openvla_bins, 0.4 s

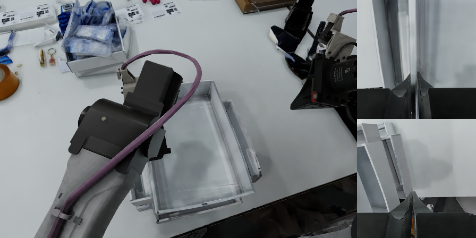R 265 -36 517, -36 7 93, 93 15 34, 0. L -67 66 498, -12 4 99, 98 -17 12, 5. Camera 703, 0 -48 -88

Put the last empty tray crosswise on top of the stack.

128 128 128 128 128 128 0 128 128 128 127 129 128 88
